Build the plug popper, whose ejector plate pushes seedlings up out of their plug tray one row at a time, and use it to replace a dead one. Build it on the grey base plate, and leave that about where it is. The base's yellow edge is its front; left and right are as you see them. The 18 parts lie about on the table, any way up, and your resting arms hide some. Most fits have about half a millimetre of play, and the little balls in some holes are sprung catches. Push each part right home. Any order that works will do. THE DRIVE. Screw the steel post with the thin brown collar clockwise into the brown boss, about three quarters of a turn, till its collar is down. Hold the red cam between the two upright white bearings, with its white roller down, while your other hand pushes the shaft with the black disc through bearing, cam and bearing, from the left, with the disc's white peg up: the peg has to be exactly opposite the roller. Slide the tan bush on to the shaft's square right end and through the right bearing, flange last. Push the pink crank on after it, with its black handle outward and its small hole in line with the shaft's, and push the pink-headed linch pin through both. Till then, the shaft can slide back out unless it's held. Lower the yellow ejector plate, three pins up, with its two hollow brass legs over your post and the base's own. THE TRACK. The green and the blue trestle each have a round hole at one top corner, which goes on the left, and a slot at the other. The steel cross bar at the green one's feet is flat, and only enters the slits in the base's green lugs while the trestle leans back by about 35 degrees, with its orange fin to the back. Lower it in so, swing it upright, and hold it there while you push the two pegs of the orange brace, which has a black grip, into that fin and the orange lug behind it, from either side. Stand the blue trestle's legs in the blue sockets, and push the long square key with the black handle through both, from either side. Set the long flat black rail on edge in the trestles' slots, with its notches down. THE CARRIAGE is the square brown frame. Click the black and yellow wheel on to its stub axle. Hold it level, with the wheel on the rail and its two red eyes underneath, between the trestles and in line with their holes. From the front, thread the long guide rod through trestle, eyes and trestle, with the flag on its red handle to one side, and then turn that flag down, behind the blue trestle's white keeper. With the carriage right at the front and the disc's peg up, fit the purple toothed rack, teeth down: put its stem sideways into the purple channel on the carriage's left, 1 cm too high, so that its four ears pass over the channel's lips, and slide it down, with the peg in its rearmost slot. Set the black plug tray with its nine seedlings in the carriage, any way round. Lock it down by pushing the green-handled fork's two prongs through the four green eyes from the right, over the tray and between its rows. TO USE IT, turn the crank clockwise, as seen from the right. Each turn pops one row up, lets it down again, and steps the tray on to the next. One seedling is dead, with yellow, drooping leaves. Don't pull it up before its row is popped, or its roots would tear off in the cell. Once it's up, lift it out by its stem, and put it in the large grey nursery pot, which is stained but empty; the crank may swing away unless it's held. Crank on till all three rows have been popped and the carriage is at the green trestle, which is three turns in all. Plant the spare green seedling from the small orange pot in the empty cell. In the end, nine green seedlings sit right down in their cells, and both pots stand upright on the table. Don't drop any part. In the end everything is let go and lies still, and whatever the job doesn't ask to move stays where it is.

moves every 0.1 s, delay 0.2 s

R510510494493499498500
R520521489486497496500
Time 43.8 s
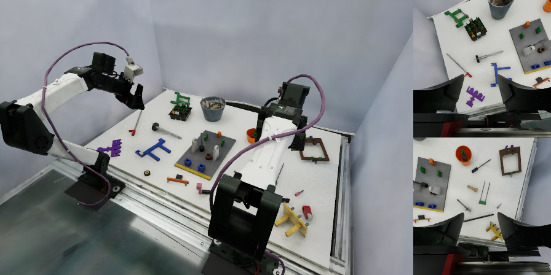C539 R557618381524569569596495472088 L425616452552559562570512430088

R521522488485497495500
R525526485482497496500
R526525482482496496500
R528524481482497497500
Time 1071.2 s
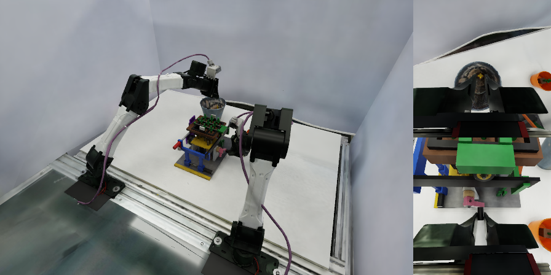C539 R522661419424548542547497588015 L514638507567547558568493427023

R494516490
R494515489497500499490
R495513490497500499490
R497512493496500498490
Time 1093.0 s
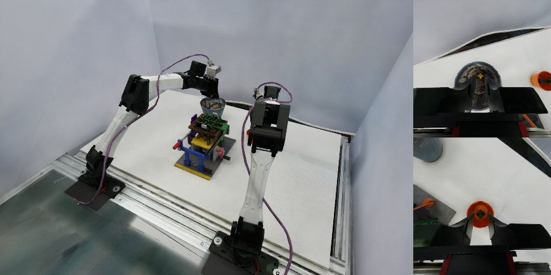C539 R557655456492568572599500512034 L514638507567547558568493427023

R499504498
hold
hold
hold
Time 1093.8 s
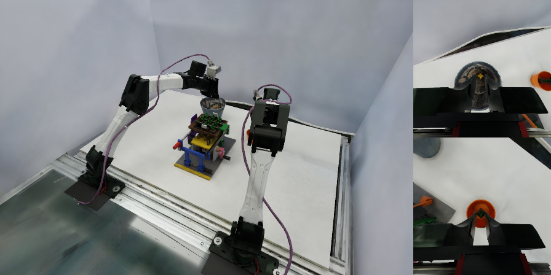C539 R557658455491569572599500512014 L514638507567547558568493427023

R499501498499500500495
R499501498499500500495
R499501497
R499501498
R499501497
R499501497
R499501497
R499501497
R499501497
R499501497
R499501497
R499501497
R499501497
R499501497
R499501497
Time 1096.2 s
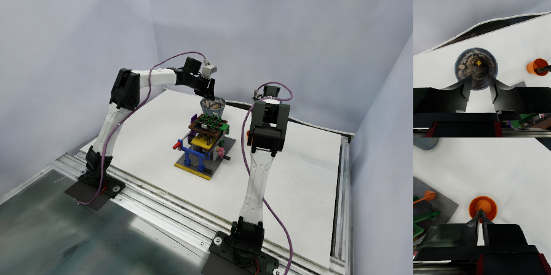C539 R556656451490576564599504511005 L505635497566556551565493424044

R495452505502501499495 L464490470492510506500
R493444508503500499495 L459496466489511508500
R495450508504500499495 L464496470490510507500
R491454503 L465496469489510506500
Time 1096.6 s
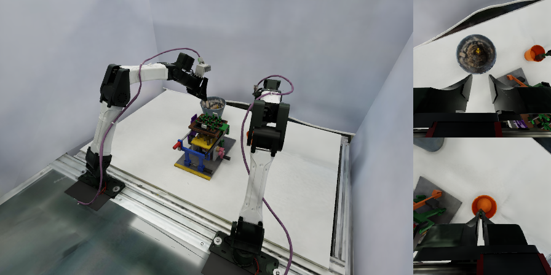C539 R554649450490578562599504511005 L495632491565562544561492421044

R488459497501501500495 L465499466488511506500
R484451497 L461502462486512506500
R487456500504500500495 L468501468488510505500
R485454497505500500495 L469498468488510503500
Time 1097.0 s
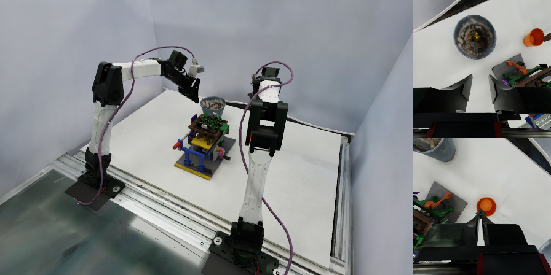C539 R551638451490577563599503511005 L485633485563570533557488418044

R484458492504500500495 L470496466487510502500
R480448489504500499495 L466496462485511502500
R482442492507500499495 L471494466487509501500
R479436491509500498495 L471490468489507500500
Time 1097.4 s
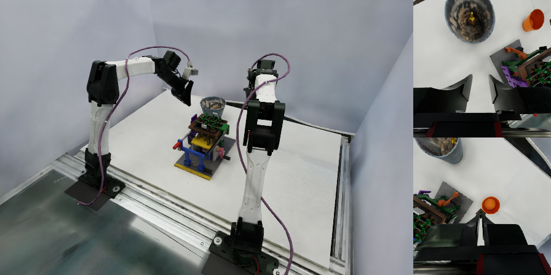C539 R546632450489578561599504513005 L476634479562575522552481417044

R477440486508501499495 L472488467491506499500
R475442482507501499495 L470486467492505499500
R470441481508500499495 L477485475495504498500
R469441479509500500495 L487485483497503498500
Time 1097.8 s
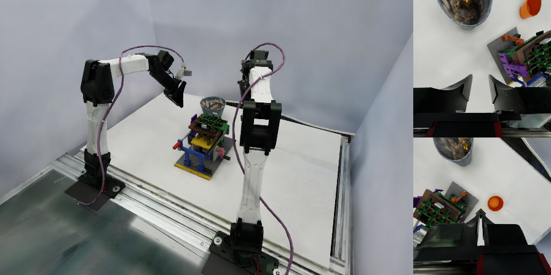C539 R538622448489577562599503514005 L468632473561578514550475417044

R470442479509500500495 L496489489498503498500
R469447477508500500495 L499494489497503499500
R468453477507500500495 L499494490497503499500
R470460477506500500495 L499494491498503499500
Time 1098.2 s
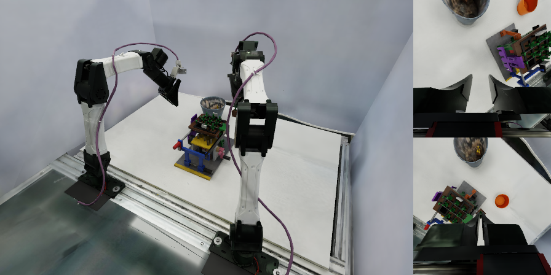C539 R527612443487576564598502517005 L463629471562578513550474417044

R468461479508500500495 L500494492498503498500
R467463480509500501495 L500493492498503498500
R468465482510501501495 L500493492498503498500
R464470489511499502495 L500493492498503498500
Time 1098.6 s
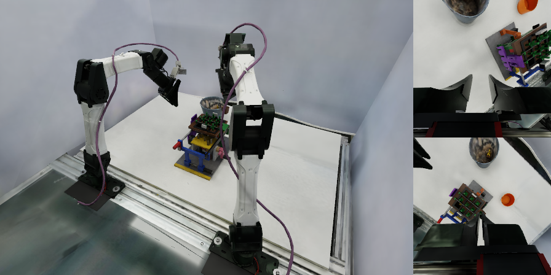C539 R516605437485575565598501521005 L463629470561578512550474417044

R462474496513499503495 L500493493499503498500
R462479501514498503495 L500493493499503498500
R466491508511499503495 L500493494499503498500
R471499515510499503495 L500493494499503498500
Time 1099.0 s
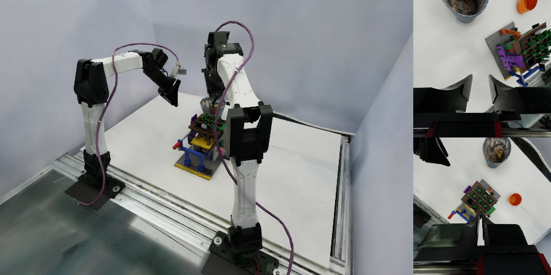C539 R503603431482573566597501525005 L463629470561578512550473417044

R477504520509500502495 L500493495
R484503519508501502495 L500493495
R488502519507501502495 L500493496
R491502520507501502495 L500494496
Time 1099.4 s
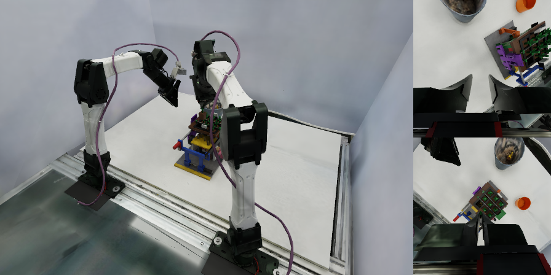C539 R493609431479573565596501529005 L463629469562578511549473417044

R494506520506502502495 L500494496
R495508519505502501495 L500494496
R495506517504501501495 L500494497
R497503514504501501495 L500494496
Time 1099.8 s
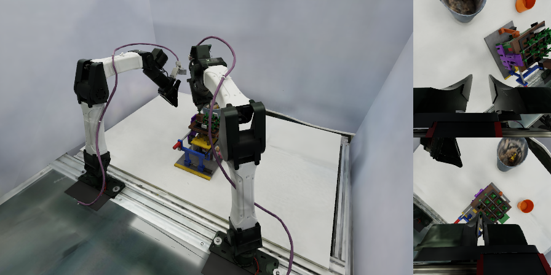C539 R491612433479572566596501529005 L463629469562578511549473417044

R498501511504501501495 L500494497
R499501508504501501495 L500494498
R500499506504501501495 L500494498
R500496505504501502495 L500494498
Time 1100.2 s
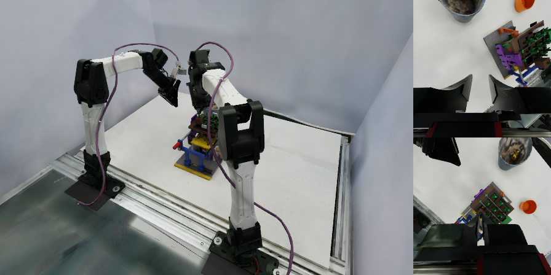C539 R490617434479573565596501529005 L463629469562578510548472417044

R500489506505501502495 L500495498
R500484508507501502495 L499495498
R500483507507501502495 L500495498
R500483507507501502495 L499496499
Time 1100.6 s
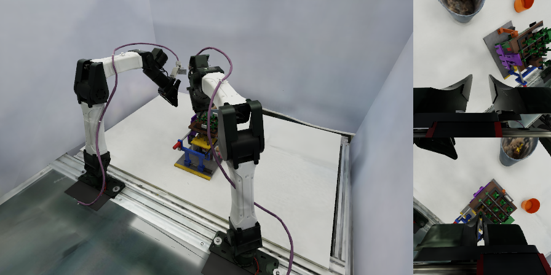C539 R490621433480575563596501529005 L463629469562578510548472417044

R500483506506501502495 L499497499
R500483506506501502495 L499497499
R500483506506501502495 L500497499
R500483506506501502495 L500497499
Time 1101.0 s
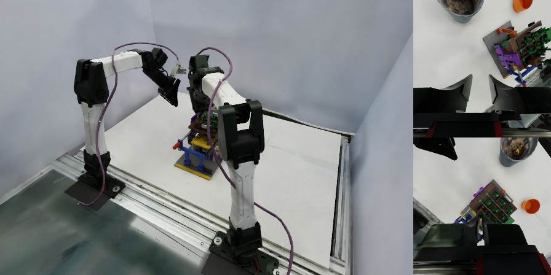C539 R490621434480574564596501529005 L463628469563577509547472416044

R500483506506501502495 L500497499
R500483506506501502495 L500497499
R500484506506501502495 L500497499
R500484505505501502495 L500498499
R501486504504501501495 L500498499
R501487503504501501495 L500498500
R501488502504501501495 L500498500
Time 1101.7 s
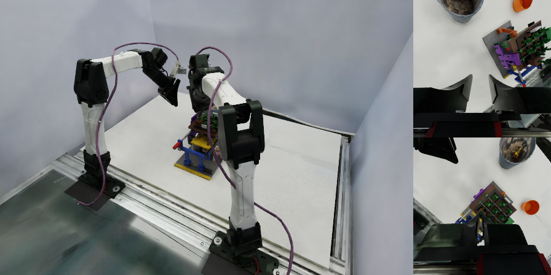C539 R490620435479573565596501529005 L463628469563577509547472417044

R501488502504501501495 L500498500
R501488502503501501495 L500498500
R501490502 L500498500
R501491502 L500498500
R501491502
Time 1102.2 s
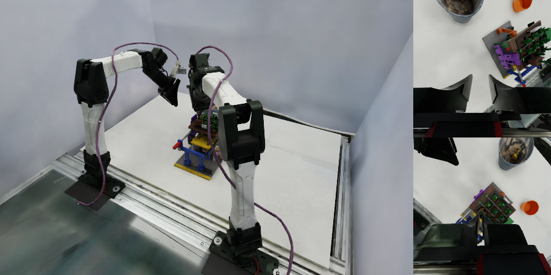C539 R490619435479572566596501529005 L463628469563577509547471416044

R501491502
R501491502
R501491502
R501491501
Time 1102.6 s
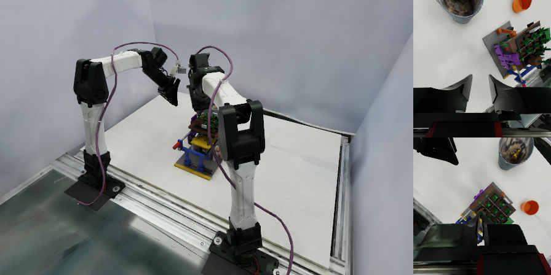C539 R490619435479572566596501529005 L463628469563577509547472416044

R501493501
R502496500
R501496500
R501496500
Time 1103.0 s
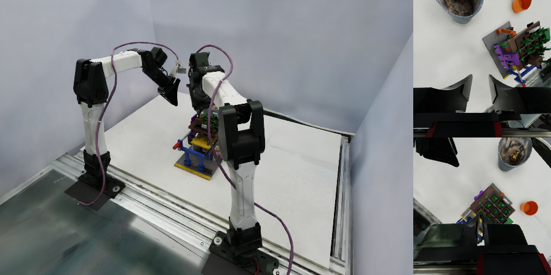C539 R490618435479571567596501528005 L463627469563577509547472416044

R501496500
R501496500
R501496500
R501496500
R501496500
R501496500
R501498499
hold
R501501499
R501500499
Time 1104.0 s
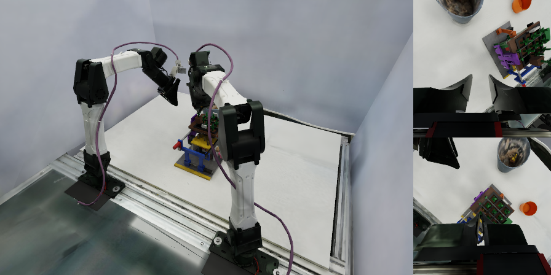C539 R490617436479570568596501528005 L463627469563577509547472416044

R501500499
R501500499
R501501498
R501502498
R501501498
R501501499
R501502500501500500495
R501502502503499500495
R501504503503499499495
R501508503503499499495
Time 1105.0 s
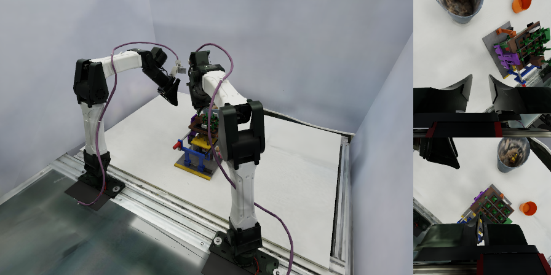C539 R490616436479570568596501528005 L463627469563577509547472416044

R501513502
R502517500
R502515499
R501510500
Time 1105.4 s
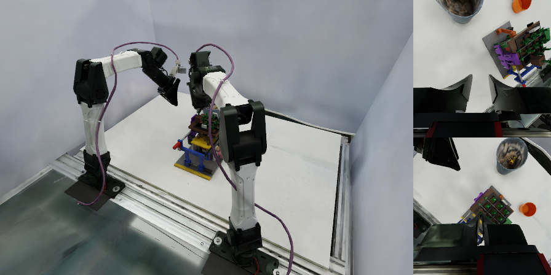C539 R490616436479568570596501528005 L463627469563577509547472416044

R501507501
R501506502
R501507501
R501508501
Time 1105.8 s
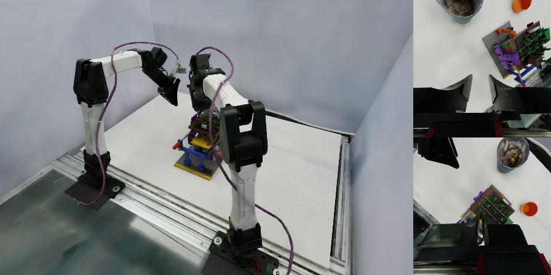C539 R490617435479568570596501528005 L463627469563577509547472416044

R501509500
R501509500
R501509500
R501509500
R501509500
R501507500
R501504501
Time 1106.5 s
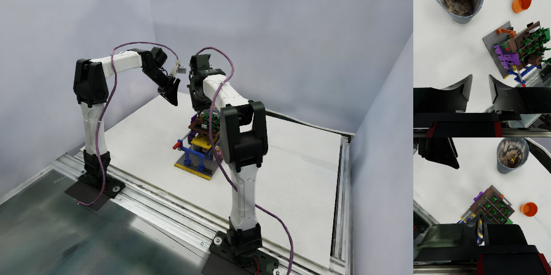C539 R490618435479568570596501528005 L463627469563577509547472416044

hold
R500501502
R500502502
R500504502
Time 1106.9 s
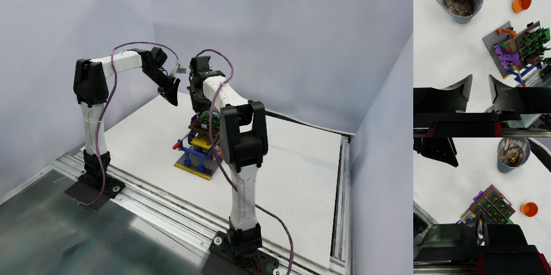C539 R490619435479568570596500529005 L463627469563577509547472416044

R500506501
R501508500
R501509499
R501506500
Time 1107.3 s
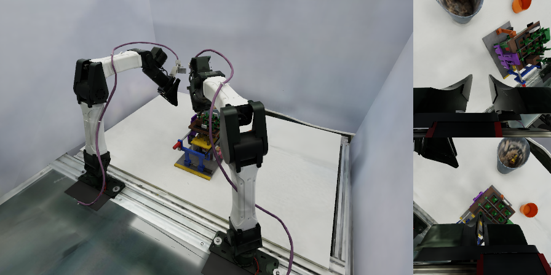C539 R490620436479568570596500529005 L463627469563577509547472416044

hold
hold
hold
hold
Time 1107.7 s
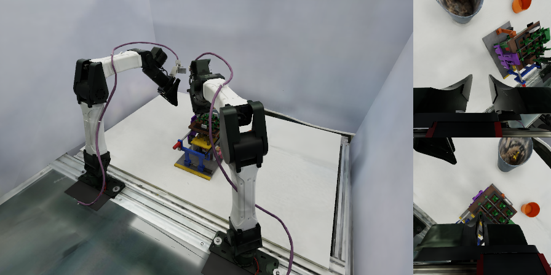C539 R490622435479569570596500529005 L463627469563577509547472416044

hold
R500501500
R500503501
R500504501
R500506501
R500507500
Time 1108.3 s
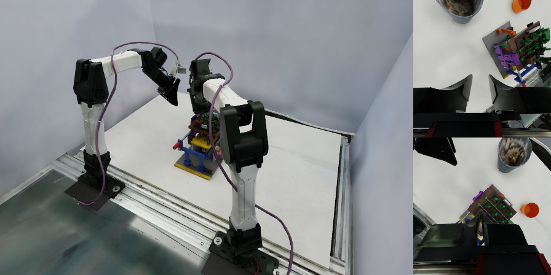C539 R490622436479568570596499529005 L463627469563577509547472416044

R500508499
R501505500
hold
R500498501
